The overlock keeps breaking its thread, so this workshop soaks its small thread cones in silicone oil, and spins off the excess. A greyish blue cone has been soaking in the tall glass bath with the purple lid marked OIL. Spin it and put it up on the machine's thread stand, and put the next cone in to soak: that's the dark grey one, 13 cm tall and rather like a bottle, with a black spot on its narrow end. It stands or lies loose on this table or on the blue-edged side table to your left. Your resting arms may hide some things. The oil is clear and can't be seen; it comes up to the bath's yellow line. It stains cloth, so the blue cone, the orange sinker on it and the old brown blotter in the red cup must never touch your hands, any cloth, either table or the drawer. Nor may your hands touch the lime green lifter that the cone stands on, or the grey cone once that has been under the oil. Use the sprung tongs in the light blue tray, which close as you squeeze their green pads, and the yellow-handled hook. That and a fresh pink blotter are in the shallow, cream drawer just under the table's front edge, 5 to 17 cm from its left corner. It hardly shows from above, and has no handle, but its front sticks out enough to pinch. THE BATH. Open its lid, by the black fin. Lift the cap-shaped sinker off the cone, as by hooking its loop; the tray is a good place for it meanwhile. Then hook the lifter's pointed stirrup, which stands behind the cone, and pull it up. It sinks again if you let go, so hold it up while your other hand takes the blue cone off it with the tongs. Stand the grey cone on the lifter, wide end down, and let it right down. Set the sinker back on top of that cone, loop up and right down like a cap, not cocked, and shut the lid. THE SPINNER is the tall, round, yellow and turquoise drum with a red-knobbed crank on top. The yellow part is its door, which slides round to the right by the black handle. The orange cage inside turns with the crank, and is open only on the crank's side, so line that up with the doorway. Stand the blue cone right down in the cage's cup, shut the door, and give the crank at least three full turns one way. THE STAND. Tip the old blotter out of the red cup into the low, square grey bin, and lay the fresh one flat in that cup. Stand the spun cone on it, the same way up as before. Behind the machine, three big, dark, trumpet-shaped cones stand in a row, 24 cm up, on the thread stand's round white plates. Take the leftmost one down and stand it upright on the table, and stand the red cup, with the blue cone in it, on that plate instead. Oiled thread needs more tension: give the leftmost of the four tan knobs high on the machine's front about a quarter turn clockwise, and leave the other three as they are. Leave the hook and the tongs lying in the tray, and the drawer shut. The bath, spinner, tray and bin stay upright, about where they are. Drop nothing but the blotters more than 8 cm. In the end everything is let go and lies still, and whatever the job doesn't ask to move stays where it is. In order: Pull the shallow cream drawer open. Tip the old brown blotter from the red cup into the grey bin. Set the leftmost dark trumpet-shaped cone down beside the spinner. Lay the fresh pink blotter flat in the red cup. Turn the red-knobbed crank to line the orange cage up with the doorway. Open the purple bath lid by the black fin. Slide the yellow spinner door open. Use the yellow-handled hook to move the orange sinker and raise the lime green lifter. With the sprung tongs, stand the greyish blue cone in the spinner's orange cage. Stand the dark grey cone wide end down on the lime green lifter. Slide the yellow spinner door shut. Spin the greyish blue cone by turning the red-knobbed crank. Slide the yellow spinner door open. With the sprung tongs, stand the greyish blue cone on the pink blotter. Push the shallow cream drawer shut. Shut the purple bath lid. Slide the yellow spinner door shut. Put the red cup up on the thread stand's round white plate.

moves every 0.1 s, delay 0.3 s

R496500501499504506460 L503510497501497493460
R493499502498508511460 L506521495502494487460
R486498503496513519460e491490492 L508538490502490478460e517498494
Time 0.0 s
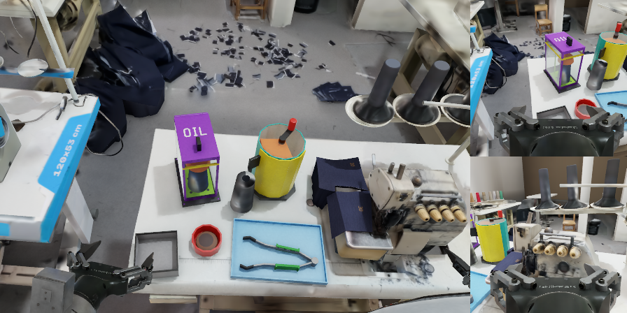C551 R631663332472528592596502529102e623618181 L461660320517558580598498481102e470612172

R483497503495517524460e489487490 L510546489504487472477e515498495
R476500501494518527466 L508558483502485470489
R476498503495520529479 L510560483502485468500
R476496504495520530492e470496496 L511559485503485467500e514517507
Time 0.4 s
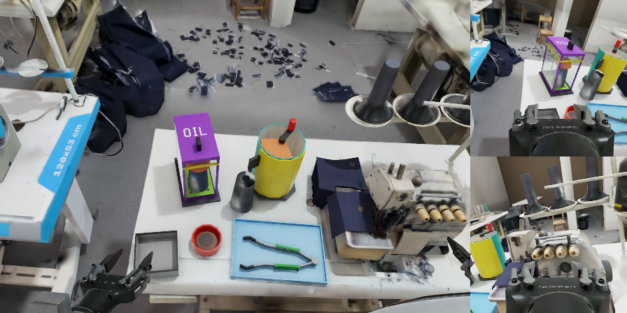C551 R629662333481527594596523513056e618617179 L465668319522548585596475489058e476614171

R477495505495520530500e494491495 L511560484503485468500e505516510
R483497502497510516500 L512562481502486468500
R490497501500502504500 L512561483503485468500
Re527493498 L512561484503485468500e508530523
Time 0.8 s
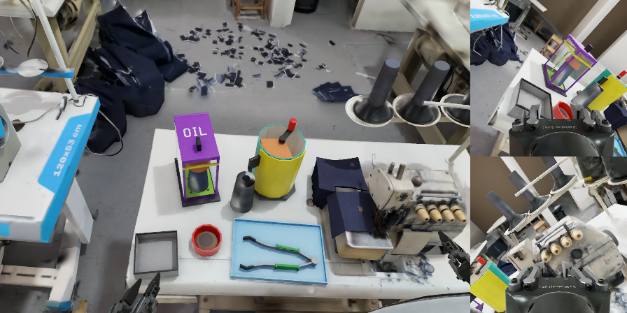C551 R621663334498531595578560482030e607615177 L469689314521530593575434505051e485620173

Re537491498 L513562483503486468500e501530527
R496502499 L514564481502487468500
R498502499 L514563482502486467500
Re524494501 L510540488500492481500
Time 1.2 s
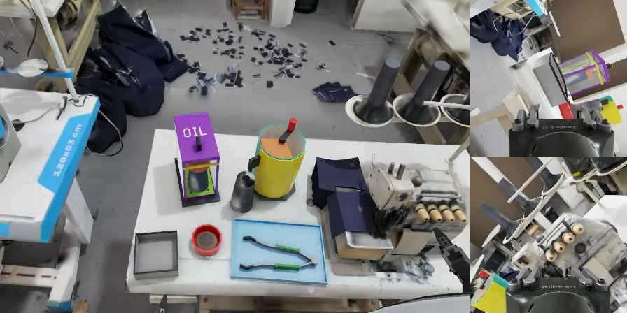C551 R618661334501532595570567476030e611613176 L474710309511514598534406509051e490631181

Re526494501 L504519493498498496500e495505507
R498502499 L499503498e491499500
L502501499
L502501498
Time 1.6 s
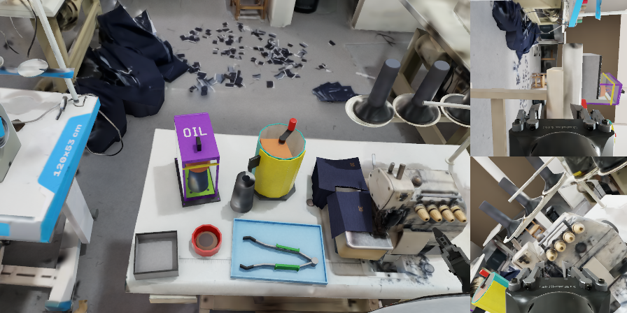C551 R618661334500532595571567477030e617612176 L479728304500508600500400508051e494641192

L500501498
hold
hold
hold
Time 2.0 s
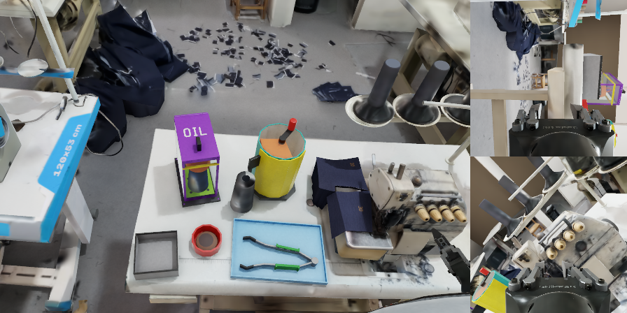C551 R618662334500533595571567477030e619611176 L479729304501508600500400508051e492641192

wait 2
R500504510 L500500508
R501508521 L500500517
R500506525e532522522 L501499524
R500505522e538517521 L501497525e482505509
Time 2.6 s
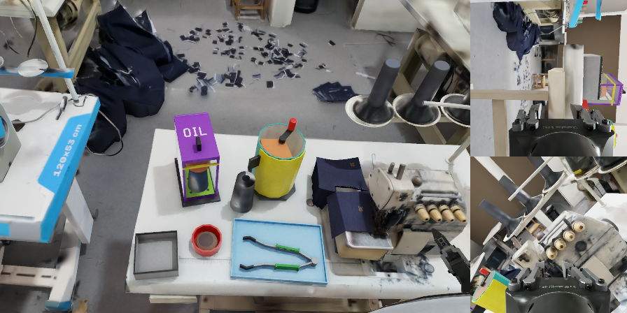C551 R618662335500533594571567476030e621612177 L479729304501509600500400509051e492641193

R497505520 L501498524e477504509
R499505519 L504499523
R499502512e510509511 L504498515
R499500505e509502505 L501498507
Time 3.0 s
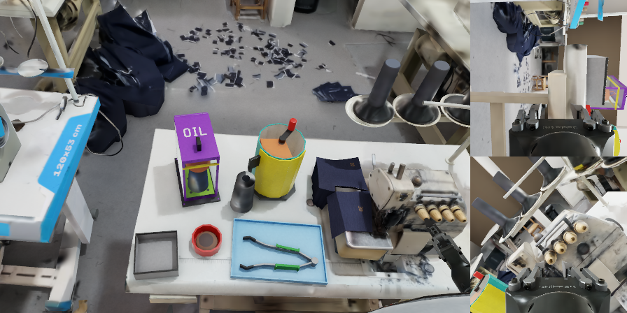C551 R618665343501533594571567476030e630619184 L478729312500509600500400509051e489643195

L500499502
L500499502
L500499502
L500499502
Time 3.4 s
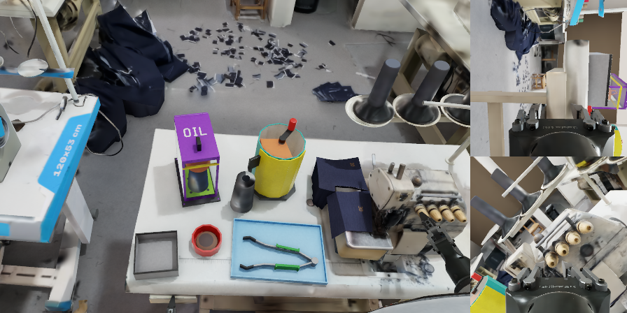C551 R618667347500533594571567477030e633623188 L479729316501508600500400508051e486644197

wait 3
R500500500500499500470 L500500501500500500460
R500500500500499500470 L500500501500500500460
R501500500500500500480 L500500500500500500460
R501500499500500500480 L500500500500500500466
R501500499500500500480 L500500500500500500466
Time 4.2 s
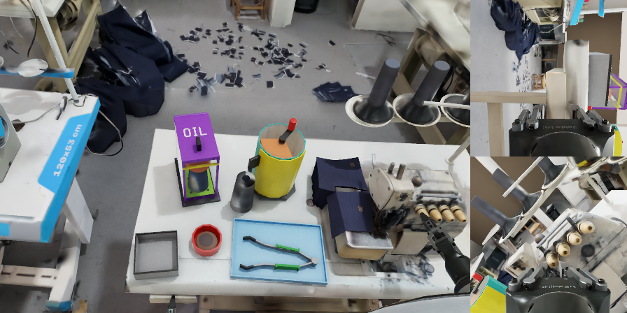C551 R617666347500533595571567477020e633623188 L479729316501508600500400508038e486644197

L500500500500500500466
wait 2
R501500500500502507490 L500500487
R501500500500505515490 L500500474
R501500500500509524490 L500500456
R501500500500511531490e493502499 L500501448e487485482
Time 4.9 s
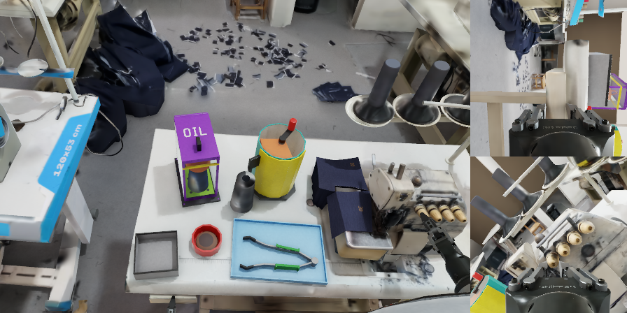C551 R617666347499533595569568477020e633623188 L479729316501508600500400508035e486644197

R501500500500512534490e497500499 L500501445e485485484
R501500499500512535490 L501501446
R501500499501513536490 L500501445
R501501500501513536490e490502499 L500501445
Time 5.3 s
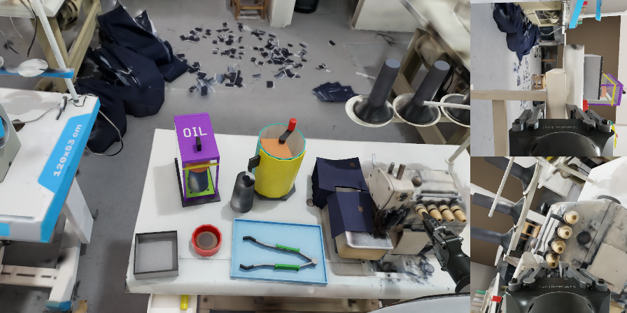C551 R617666347499533594534589469020e628625187 L479729301500508600500400508035e484640192

R501501500500513537490e498500500 L501501444
R501501499500513536490 L501501444e495492492
R501501500500513536490 L501501463e492495496
R501501500500513536490e490502500 L502501483
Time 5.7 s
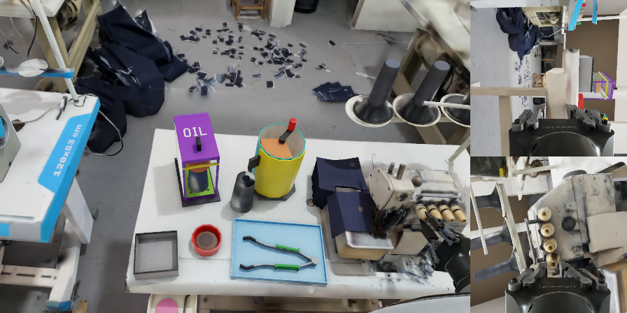C551 R618666347498532595476592468020e622626186 L479729282501508600500400508035e482636187

R501501500500507520490e504499500 L501501493
R500501499500501504490 L501501494
L501501494
L501501494
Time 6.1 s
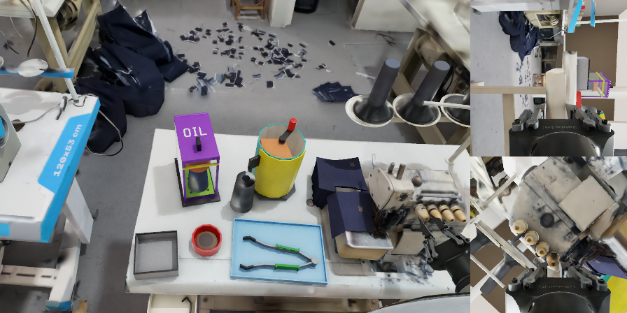C551 R618666347499532595430567477020e617627186 L479729272500508600500400508035e481634186

L501501494
L501501495
L501500495
L501501495
L501501495
L501501495
L501501495
L501501495
L501501495
L501501495
L501501495
R500501500499500500514 L501500495500500500540
R500501499499500500507 L501500494500500500540
R500500499500500500505e525494501 L501496484499500500540
R499498501e531493502 L501490478500500499530
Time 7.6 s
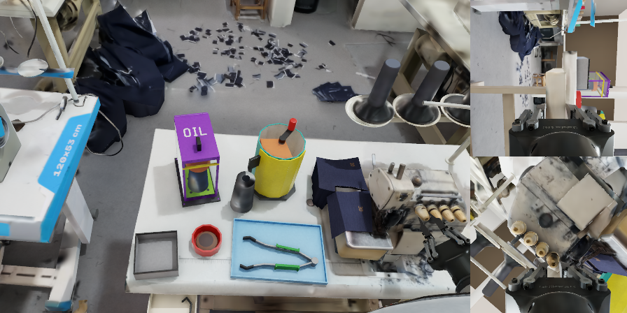C551 R618666347499532595428566477020e618627186 L479729271500508600500400508037e481634186

R497498493 L500465486500500500516
R499495486 L500444500500500500508e483449463
R501493482e517475487 L499430516501501505500e477439464
R501492481e520472487 L504430527500503509500
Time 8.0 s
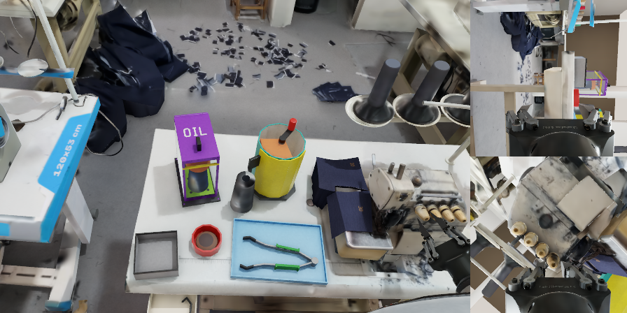C551 R618666346498532595428566477026e624624186 L479726264501509600500400509083e480629181

R499491475 L505445546495506520500
R499489470 L505461561491509530500
R501493481 L507465573492510532500
R501498494e517488499 L512470573492510532500
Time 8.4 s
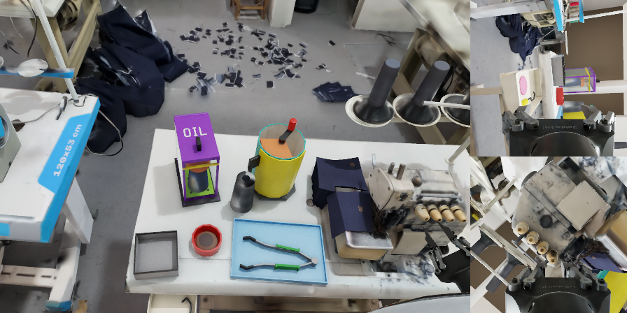C551 R618663339498532595428566477026e626616181 L480705268503517599513402516087e472607169

R501498500e520495504 L518473572493509530500
L523476570493508527500
L524481564495507523500e501537516
L521485558497507520500e508544518
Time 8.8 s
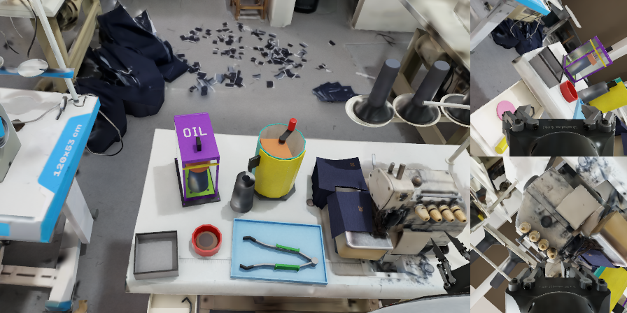C551 R618661333499532595429566477026e627608176 L482697293504537593560425527087e461599169

L518494550497507519500
L515498548497507519500
L514504546497508519500
L514507545497508519500
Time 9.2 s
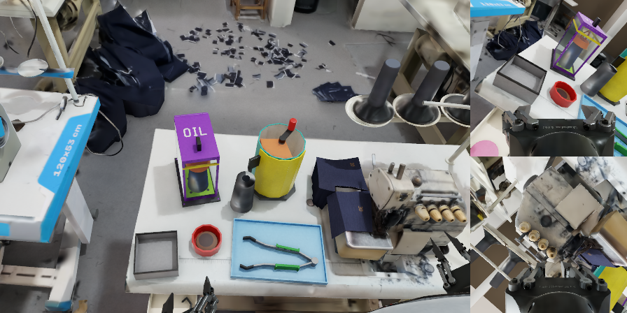C551 R618661333499532595428566477026e630607177 L490694317500548588585454525087e460613177

Re506499502 L513514546496509521500
Re506499502 L514516550496511523500
L507510531498506513500
L502503510500501503500e506508508
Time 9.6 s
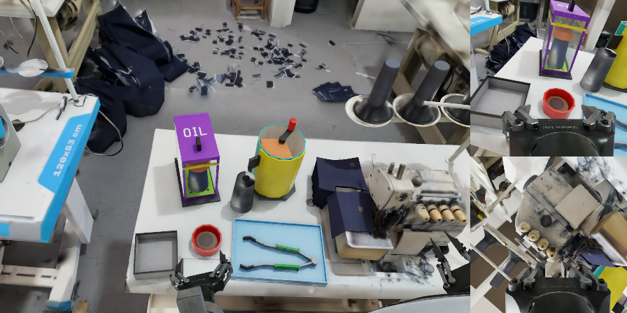C551 R618661333499532595428566477026e630607177 L495697335495553585597484516087e461631191

L501502500e505501497
L500501500
hold
hold
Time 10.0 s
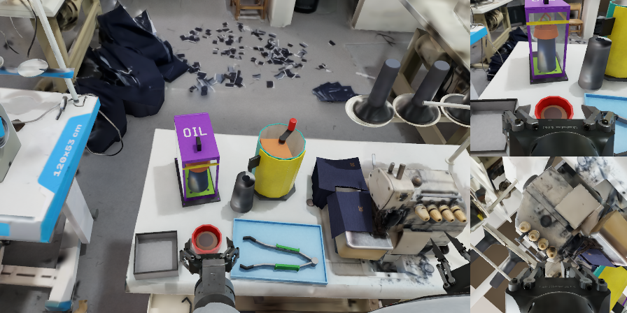C551 R618661333499532595428566477026e632606177 L498700345493554584600500509087e462641203

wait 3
R498493505502495493540 L499509503
R495486509503490487540 L499518506
R493475516506484480540 L499521508
R490468521508479474529 L500519507
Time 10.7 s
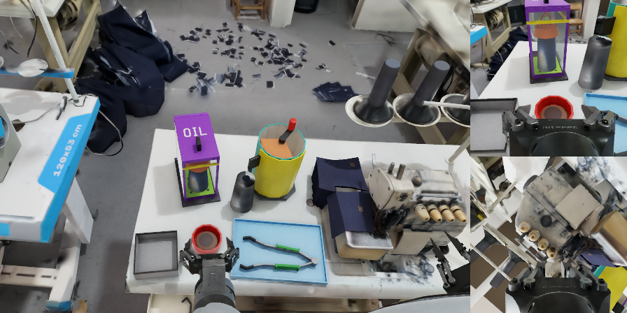C551 R618661333498532595430567476031e633606178 L498701345493554584600500509087e463641203

R488466525509477471517 L501517507
R486465527509476469508 L501516508
R480465532508478467500 L501509505
R475466537508480466500e547510550 L501503502
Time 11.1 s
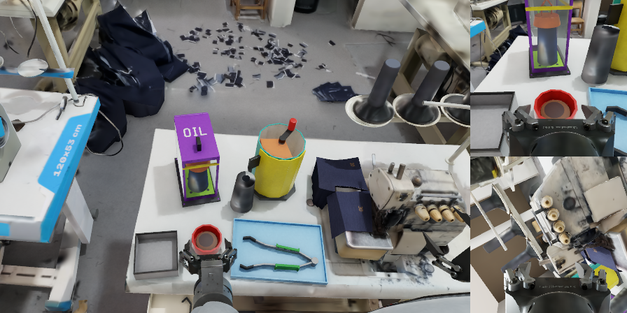C551 R614651339483526595461587469079e647605184 L497708348492554584600500509087e464643206

R466467543508482466500e550516570
R463469549508485465500 L502499501
R465469551507486463500 L502499500
R472470553506487462500 L502499500
